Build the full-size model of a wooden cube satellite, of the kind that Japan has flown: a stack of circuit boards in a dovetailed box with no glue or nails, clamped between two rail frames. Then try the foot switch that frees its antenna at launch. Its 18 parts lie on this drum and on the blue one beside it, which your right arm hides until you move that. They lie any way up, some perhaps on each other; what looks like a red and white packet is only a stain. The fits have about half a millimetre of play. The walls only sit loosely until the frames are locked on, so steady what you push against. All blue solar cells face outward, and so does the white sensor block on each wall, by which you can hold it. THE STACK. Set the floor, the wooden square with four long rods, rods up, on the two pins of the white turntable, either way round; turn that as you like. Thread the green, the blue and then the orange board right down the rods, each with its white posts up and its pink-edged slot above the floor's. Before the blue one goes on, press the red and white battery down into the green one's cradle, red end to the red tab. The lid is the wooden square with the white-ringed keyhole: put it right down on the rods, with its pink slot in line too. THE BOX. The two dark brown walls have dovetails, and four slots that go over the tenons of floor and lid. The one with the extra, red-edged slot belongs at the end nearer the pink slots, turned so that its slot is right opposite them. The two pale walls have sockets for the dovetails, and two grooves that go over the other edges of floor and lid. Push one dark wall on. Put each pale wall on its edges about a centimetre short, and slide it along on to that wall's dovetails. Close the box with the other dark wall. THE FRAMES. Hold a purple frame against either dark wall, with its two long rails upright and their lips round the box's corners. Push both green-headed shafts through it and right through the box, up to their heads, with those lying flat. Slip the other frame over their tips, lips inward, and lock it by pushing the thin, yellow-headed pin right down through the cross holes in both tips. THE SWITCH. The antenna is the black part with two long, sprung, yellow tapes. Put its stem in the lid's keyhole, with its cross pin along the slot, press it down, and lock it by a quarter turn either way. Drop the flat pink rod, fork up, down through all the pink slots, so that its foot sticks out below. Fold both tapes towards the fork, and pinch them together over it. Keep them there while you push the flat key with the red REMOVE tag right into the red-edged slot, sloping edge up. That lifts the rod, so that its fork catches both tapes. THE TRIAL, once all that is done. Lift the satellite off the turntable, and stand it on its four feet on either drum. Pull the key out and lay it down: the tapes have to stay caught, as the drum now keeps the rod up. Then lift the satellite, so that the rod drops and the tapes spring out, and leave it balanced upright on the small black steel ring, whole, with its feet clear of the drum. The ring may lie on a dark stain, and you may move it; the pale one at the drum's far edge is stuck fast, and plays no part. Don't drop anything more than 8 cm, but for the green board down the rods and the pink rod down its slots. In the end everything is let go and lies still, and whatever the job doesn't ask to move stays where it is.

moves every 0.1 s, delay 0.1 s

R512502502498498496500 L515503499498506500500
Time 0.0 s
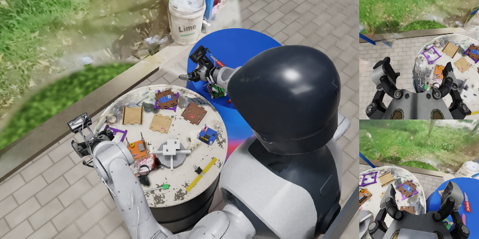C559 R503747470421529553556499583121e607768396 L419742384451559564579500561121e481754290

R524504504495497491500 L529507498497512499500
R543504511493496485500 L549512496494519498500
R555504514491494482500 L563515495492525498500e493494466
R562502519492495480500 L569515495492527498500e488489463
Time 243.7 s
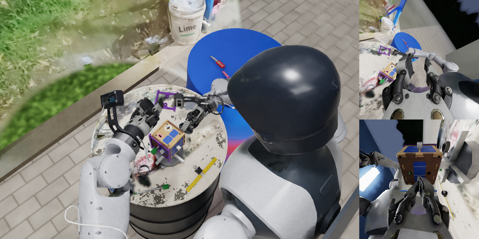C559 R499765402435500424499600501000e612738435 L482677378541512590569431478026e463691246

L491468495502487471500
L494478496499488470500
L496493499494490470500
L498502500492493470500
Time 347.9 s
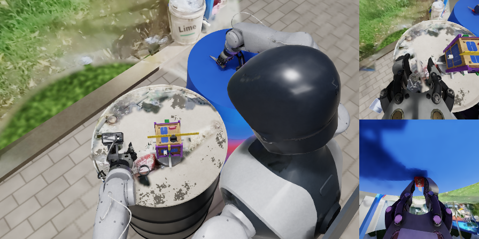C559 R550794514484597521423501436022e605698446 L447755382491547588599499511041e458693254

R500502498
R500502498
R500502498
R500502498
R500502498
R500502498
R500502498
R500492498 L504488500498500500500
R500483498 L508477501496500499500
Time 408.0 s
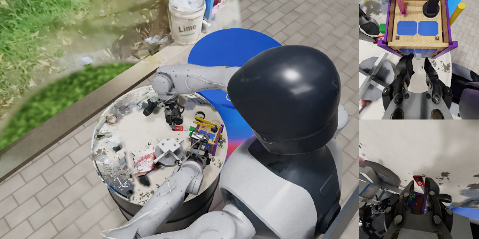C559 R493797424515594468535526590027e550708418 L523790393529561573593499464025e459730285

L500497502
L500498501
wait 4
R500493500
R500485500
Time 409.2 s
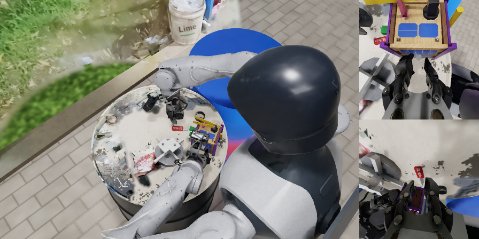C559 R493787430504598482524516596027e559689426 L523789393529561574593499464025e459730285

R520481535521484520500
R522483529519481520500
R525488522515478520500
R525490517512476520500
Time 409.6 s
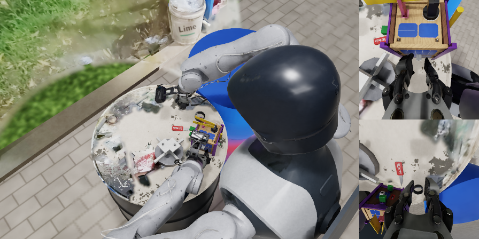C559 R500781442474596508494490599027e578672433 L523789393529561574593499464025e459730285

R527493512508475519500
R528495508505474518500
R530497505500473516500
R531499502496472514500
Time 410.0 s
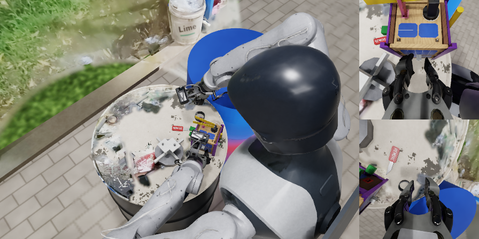C559 R510778445447585498457476587027e597669438 L523789393529561574593499464025e459730285

R530500500492473512500
R529501497489473510500
R528504492486473507505
R529507487483473504505
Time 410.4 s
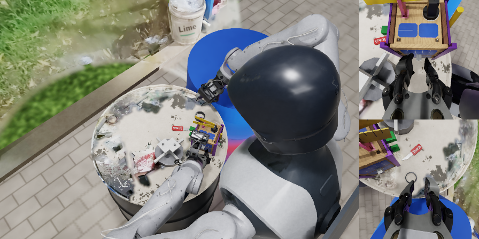C559 R523778441444572459426479564029e606677441 L523789393529561574593499464025e459730285

R526510474480475501500
R525513464477477498500
R519511465481482496500
R513511473486487496500
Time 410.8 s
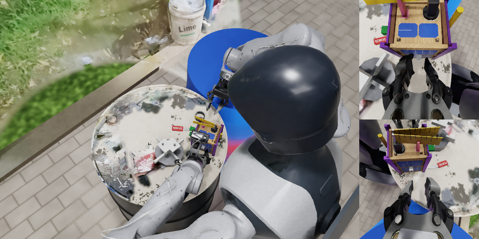C559 R533781429464555424409496540031e599687444 L523789393529561574593499464025e459730285

R505505484493493498500
R501505495
hold
hold
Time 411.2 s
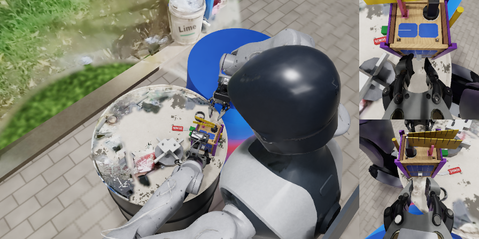C559 R535782425470550419406500535031e594691444 L523789393529561574593499464025e459730285

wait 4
R496506493 L500500501
R493512487499499501500 L500499502
R494513482 L500498502500502500500
R495511484 L499499502
R497505490500500500468 L498500502500501500475
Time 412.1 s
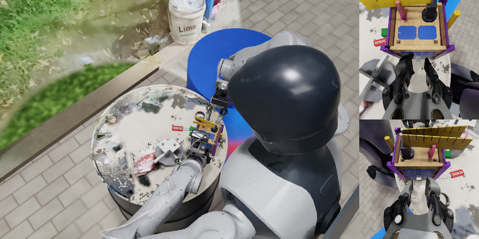C559 R532786420470550419406499534031e592693444 L524788394530561574593499463025e459729285

R500501496500500500468 L499501501499500500475
R500500499500500500482 L499501500499500500487
R500500500500500500489 L499501500500500500489
R500500500500500500489 L499501500500500500489
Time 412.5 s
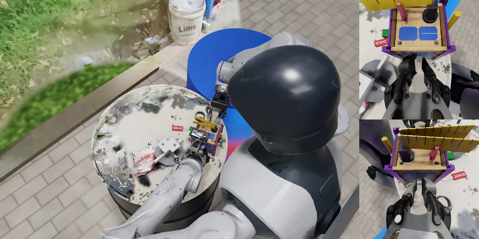C559 R532787419470550419406500534012e592693444 L523788394531561573593499462012e459729285

R500499500500500500489 L499501500500500500489
R500499500
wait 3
R500495500 L500496500
R500490500 L500491500
R500482500 L500482500
R499476500 L500477500
R499478506500503501490 L498478507500503500490
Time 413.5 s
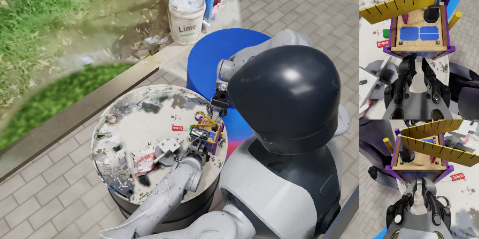C559 R532783418471550419406500534012e594690444 L523784394531561573593499462012e458728286

R499481512500506501490 L496481514500506500490
R500488519500511501490e511489499 L492489523501510500490
R500495523500514501490e511492500 L491495529501512501490
R501498524500514501490 L488498532500512501490
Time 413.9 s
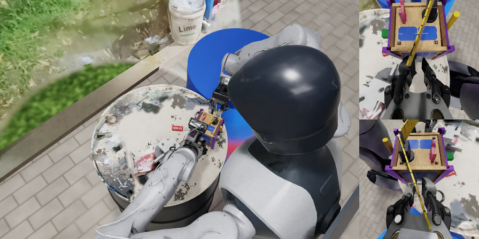C559 R532777424460550423412500547012e599685444 L521779401541561568586498449012e457724291

R501497524500514501490 L489497532500513500490
R500497525500514501490 L488497533501513500490e505500530
R500497525500514501490 L489497534501512501490e508500532
R500498525500514501490 L489498535501512501490
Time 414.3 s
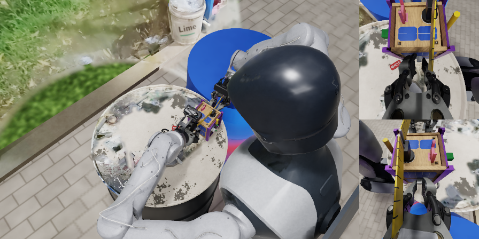C559 R533777433447550432421500561012e605685444 L517779412552561559576498435012e458723301

R500498523500513501490 L490497532501511500490
R499498515500508501490e503497499 L492497522501506500490
R499498512500506501490e500496499 L494497519500505501490
R499499513501507501490 L495498518500507501490
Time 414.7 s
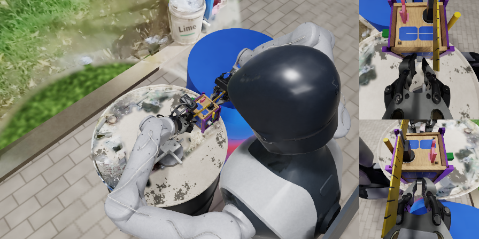C559 R533777440436549441432500573012e609684444 L514779423561561550565498424012e462722315

R499498513501507501490 L495498518501506500490
R500498510500505500490 L496498514501504500490
R499498508500504500490 L497498512500503500490
R499499507500503501490 L498498510500503500490
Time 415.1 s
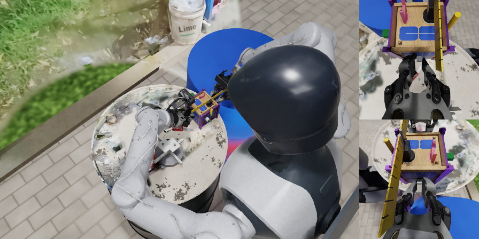C559 R532777444432550446438500578012e610684444 L512778428564561546559498419012e465721322

R500499507500503501490 L498498509501503501490
R499499507500504500490 L498498508501503501490
R499499506501504500490 L498499508500503500490e506490514
R500499506501503501490 L499499508e506489514
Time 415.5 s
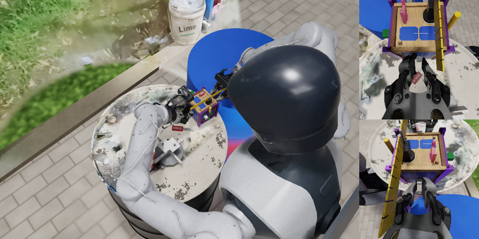C559 R532777446430550449441500581012e611684444 L511779431566561543555499417012e468719327

R500498504 L499498505
R500498503e496498500 L500498502
R499498502e496498500 L500498501
R499499502
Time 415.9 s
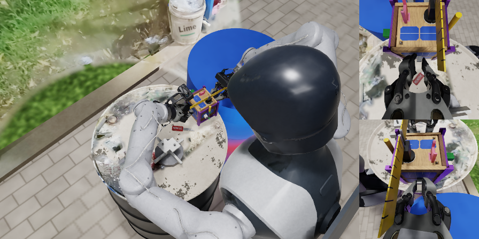C559 R532777446429549450442500582012e611683444 L511778432566561543555499416012e469717329

R499499502
R499499502
R499499502
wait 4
R500503500 L500503500
R500506500 L500506500
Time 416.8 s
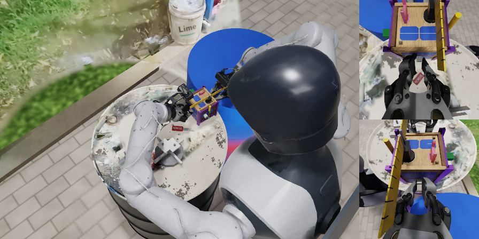C559 R532777447428549450442499582012e610683444 L511778433566561543555499417012e469717329

R501509499 L500509500
R501510499 L501510499
R501510499 L501510499e502497504
R501509498 L501509498e502495505
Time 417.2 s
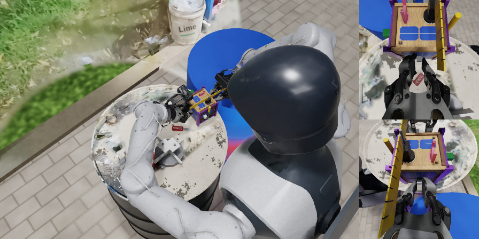C559 R532779447428549451443498582012e609685444 L511781433566561543555499417012e470718330

R501508498 L500508499
R500508499 L500508499
R501506499 L500506499
R501504498 L501504499
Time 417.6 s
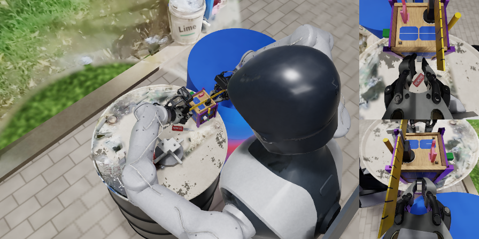C559 R532782447428549451443499582012e608687444 L511783433566561543555499417012e470717331

R501502498 L500502499e501497503
R501502498 L500502499e501497502
R501502498
R501502498
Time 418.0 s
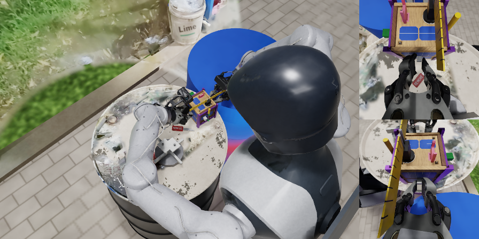C559 R532782447428549451443498582012e608687444 L511784433566561543555499417012e471717331

R501501499
hold
R501502499 L500502500
R500503499 L500503500
R500503500 L500503500
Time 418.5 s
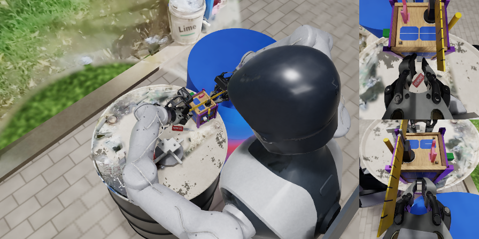C559 R532783447428549450443499582012e608688445 L511784433566561543555499416012e471717332

R500503500 L500503500
R500504500 L501504500
R500504500 L501504499e502494504
R500503500 L500503500e501492505
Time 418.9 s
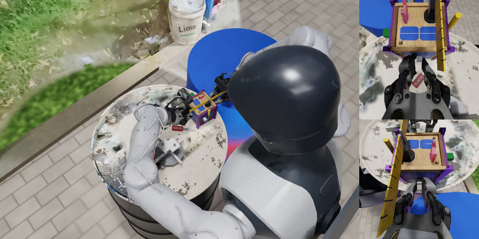C559 R532784447428549450443499582012e608688445 L511786433567561543555499417012e471717332

R500503500 L499504500
R500503500 L500504499
R500500500 L500500500
hold
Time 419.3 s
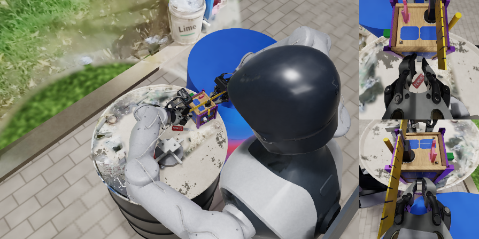C559 R532784447428549450443499582012e607689445 L510786433567561543555499417012e471715333

hold
hold
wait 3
R500500500500500500514 L501500500500500499514
R500500500500500500513 L501500500500500499513
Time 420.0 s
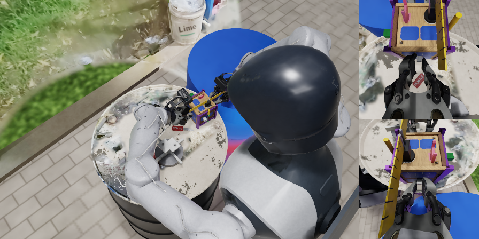C559 R532784447428549450443499582013e607689445 L510786433566561543555499417013e471715333

R500500500500500500510 L500501500500500500510
hold
hold
hold
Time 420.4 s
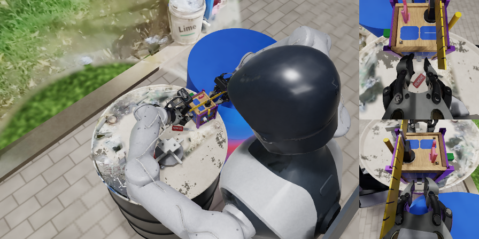C559 R532784447428549450443499582023e608688445 L510786433567561543555499417023e471715333

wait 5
R507496505 L494494496
R515491510 L487487491
R525482519 L475477485
R532477525 L469470481
R527480523 L473474484
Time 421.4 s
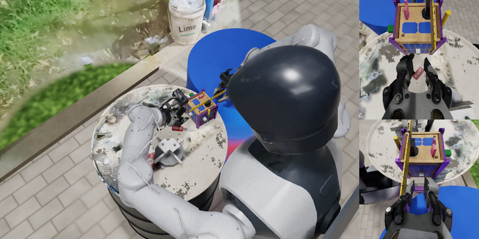C559 R540780451429549449441500581023e612686444 L504780428567561543555498416023e466712328

R520485518 L480480488
R510491510 L492489494
R503497505 L496495499e498492499
L501498500e500494501
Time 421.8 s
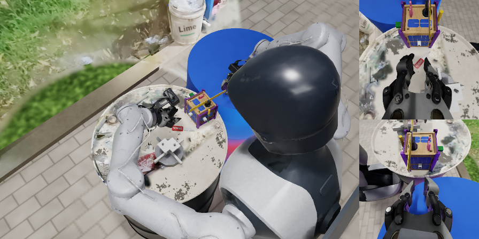C559 R546775457429549450442499582023e617684443 L497774424566561543555499417023e462707323

hold
L501498500
L501498500
hold
